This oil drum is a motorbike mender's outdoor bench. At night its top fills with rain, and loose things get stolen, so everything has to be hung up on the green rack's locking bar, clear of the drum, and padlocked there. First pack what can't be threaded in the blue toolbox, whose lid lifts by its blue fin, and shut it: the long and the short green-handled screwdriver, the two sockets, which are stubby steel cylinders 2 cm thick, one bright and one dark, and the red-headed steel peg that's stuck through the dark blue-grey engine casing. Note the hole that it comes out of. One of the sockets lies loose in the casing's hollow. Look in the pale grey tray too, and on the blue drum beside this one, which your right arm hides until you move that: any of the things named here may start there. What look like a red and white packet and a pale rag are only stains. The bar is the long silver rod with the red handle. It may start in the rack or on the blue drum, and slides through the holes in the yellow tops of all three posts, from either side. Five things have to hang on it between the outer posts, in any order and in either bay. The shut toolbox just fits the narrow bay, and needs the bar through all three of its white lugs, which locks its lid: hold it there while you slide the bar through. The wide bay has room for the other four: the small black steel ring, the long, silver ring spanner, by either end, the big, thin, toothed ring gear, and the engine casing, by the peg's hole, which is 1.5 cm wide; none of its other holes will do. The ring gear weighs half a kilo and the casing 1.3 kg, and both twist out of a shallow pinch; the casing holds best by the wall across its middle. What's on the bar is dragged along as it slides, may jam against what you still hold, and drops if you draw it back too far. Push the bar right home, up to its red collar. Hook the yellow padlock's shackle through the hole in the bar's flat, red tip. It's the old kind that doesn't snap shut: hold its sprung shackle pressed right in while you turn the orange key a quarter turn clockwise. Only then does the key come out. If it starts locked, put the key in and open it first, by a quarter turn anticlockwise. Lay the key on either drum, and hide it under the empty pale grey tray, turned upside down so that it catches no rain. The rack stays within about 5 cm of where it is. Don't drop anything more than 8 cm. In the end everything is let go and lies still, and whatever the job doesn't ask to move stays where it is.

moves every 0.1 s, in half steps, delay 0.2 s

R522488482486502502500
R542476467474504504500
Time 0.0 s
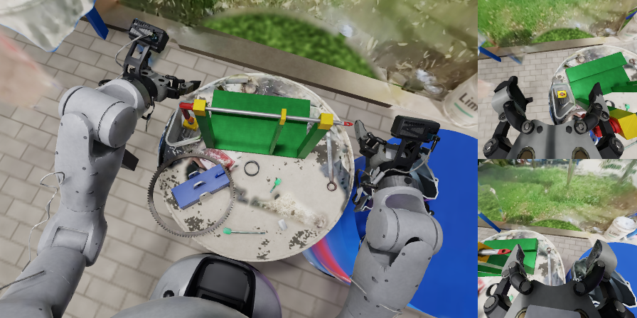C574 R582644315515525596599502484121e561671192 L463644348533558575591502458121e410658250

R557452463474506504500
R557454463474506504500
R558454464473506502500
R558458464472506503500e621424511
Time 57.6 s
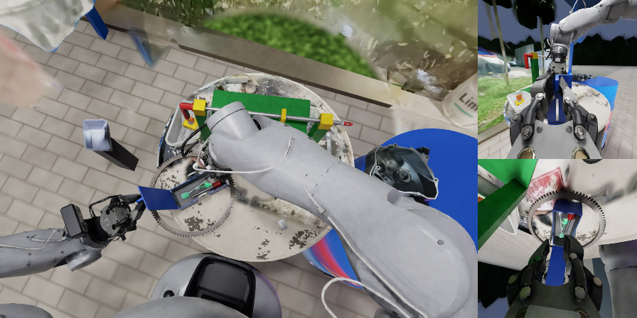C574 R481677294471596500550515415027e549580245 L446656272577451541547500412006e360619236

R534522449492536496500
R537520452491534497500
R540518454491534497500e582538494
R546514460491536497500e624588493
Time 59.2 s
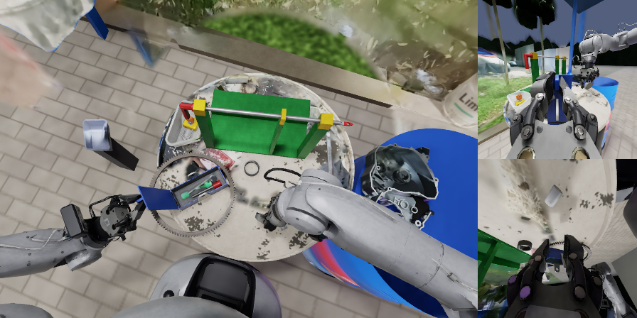C574 R521688265478598499450488414027e598614220 L446656272577451541547500412006e360619236

R534500487489536497500
R529498491490536495500
R525496492490536495500
R521496493490534495500
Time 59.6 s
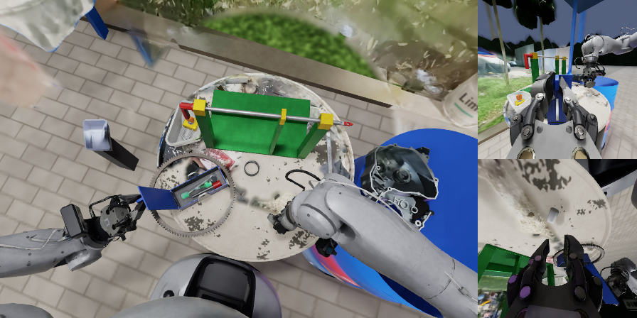C574 R528688263481598497429484432027e601619215 L446656272577451541547500412006e360619236

R521496493488534495500
R513504496491524497500
R508512498496514499500
R505516496497508499500
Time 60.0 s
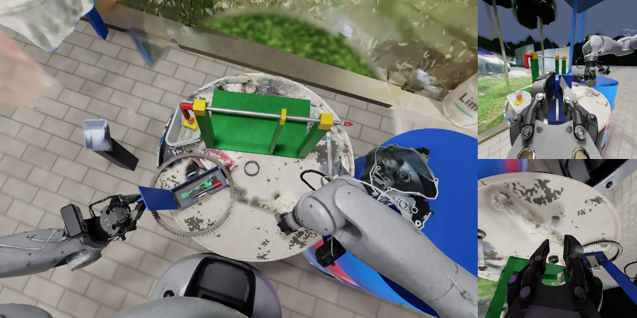C574 R532688262483598494415482450027e601622213 L446656272577451541547500412006e360619236

R506516498497508499500e498522492
R504516499497508499500e496524493
R501516496496508499500
R501508497
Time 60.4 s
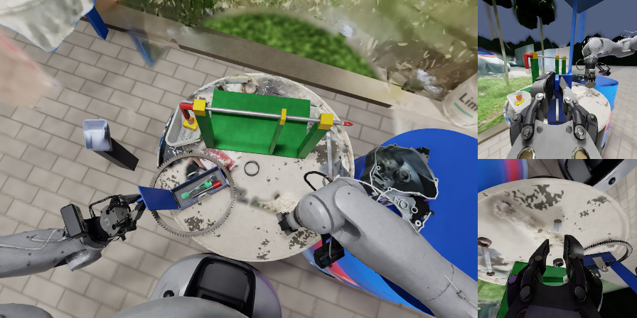C574 R533691261484598493412483456027e601624212 L446656272577451541547500412006e360619236

hold
hold
hold
hold
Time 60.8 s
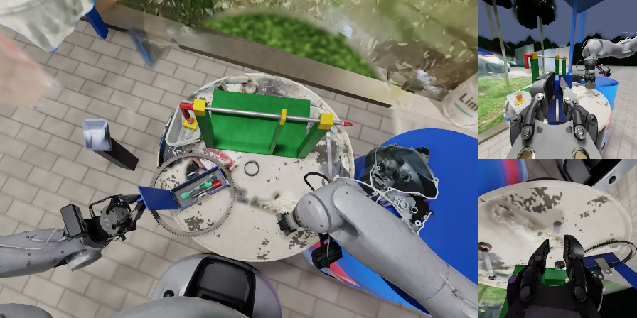C574 R533692261484598493411482458027e600626212 L446656272577451541547500412006e360619236

R497516497500502500510
R494530496500502500510
R493534492500500500506
R496520495
R497514497
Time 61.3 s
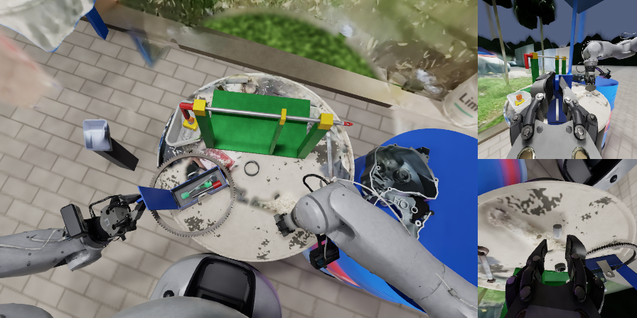C574 R532696261484598493411483458036e600627211 L446656272577451541547500412006e360619236

R497514499e494518496
R497518497e494520494
R495516497
R496514499
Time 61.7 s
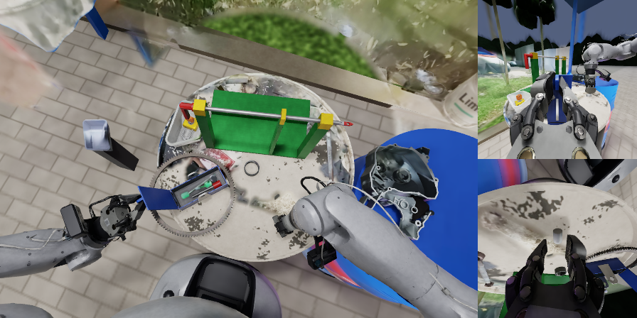C574 R532699260484599493411483458036e599629211 L446656272577451541547500412006e360619236

R497514499
R497512499
R499508498
hold
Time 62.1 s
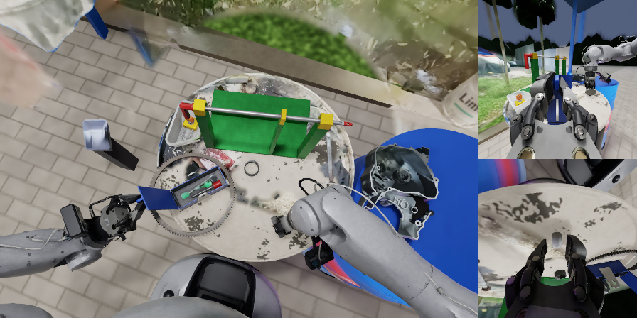C574 R531702260484598493411483459036e599631211 L446656272577451541547500412006e360619236

hold
hold
hold
R500500500500500500464
R500500500500500500464
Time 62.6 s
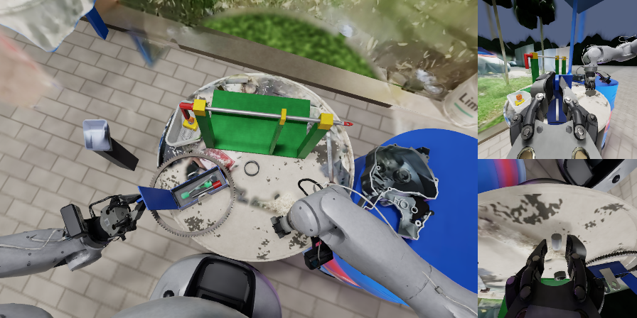C574 R531702260484598493411482458036e598631211 L446656272577451541547500412006e360619236

R500500500500500500478
R500500500500500500484
R500500500500500500484
R500500500500500500484
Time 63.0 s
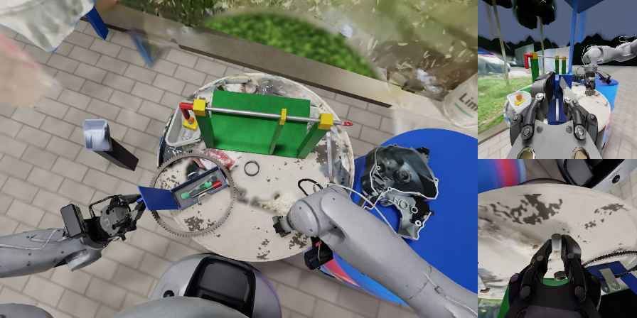C574 R531702260484598493411482458018e599630211 L446656272577451541547500412006e360619236

R503470501
R505440503
R508422510
R509422510
R507452508
R502482508
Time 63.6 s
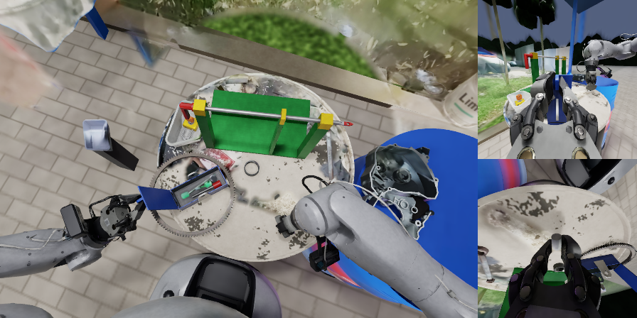C574 R532689259484598492411482458018e600627211 L446656272577451541547500412006e360619236

hold
hold
R477484512501500510490
R450468522502500520490
R442464527504498524490
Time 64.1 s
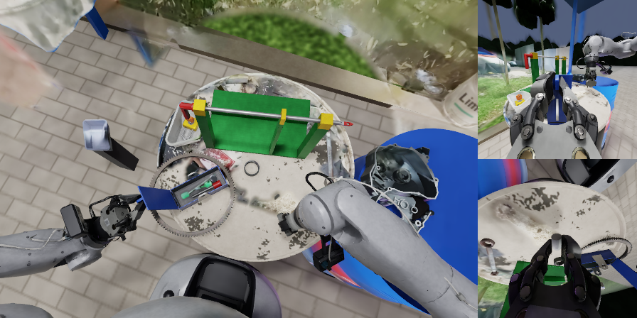C574 R531686261481598493411480458018e600627212 L446656272577451541547500412006e360619236

R440470528504498520490
R435472527506498517490
R437472525507496517490
R435478525509494510490
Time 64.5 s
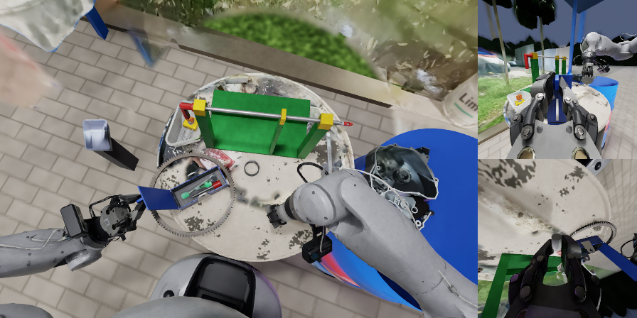C574 R519680267468595496415469456018e596630216 L446656272577451541547500412006e360619236

R433486526511494503490
R431486529513494500490
R433490528515492495490e448510546
R431492529516490491490e443504550
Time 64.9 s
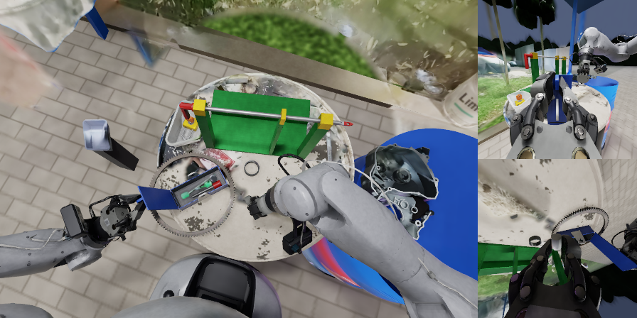C574 R506677272464593502418470451018e589632223 L446656272577451541547500412006e360619236

R427494522514490491490
R428494525516492491490
R429496527518492490490
R431496527516490491490
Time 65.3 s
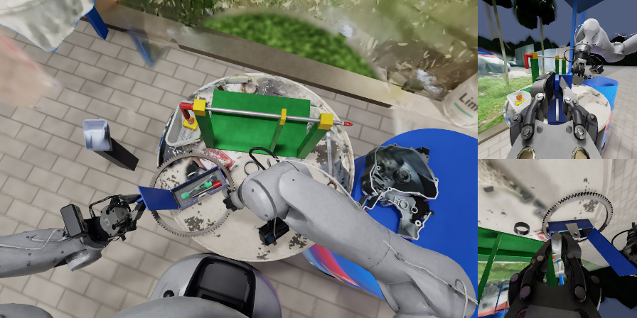C574 R493676278471595511419482444018e578632232 L446656272577451541547500412006e360619236

R430502523514494491490
R429510521515500493490e441476538
R429514515513500494490e443476533
R437524514511502494490
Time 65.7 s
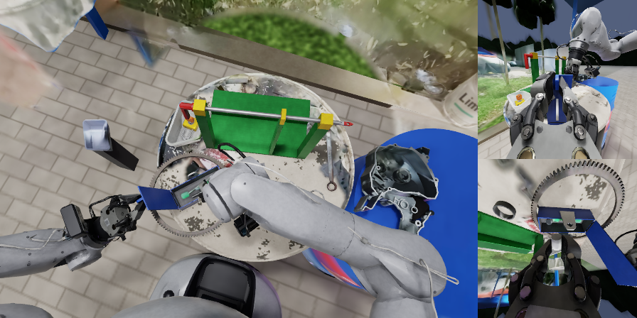C574 R479677283476595521420493441018e567629239 L446656272577451541547500412006e360619236

R443532512510504497490
R453532505506504498490
R471534501
R485534501
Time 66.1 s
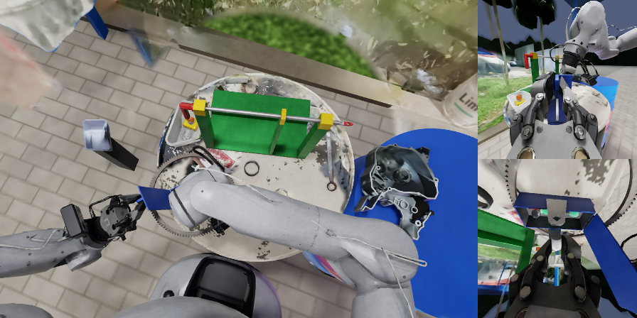C574 R469682286480594528418499443018e557629243 L446656272577451541547500412006e360619236

R495534497
R495522497
R497518499
R498516501
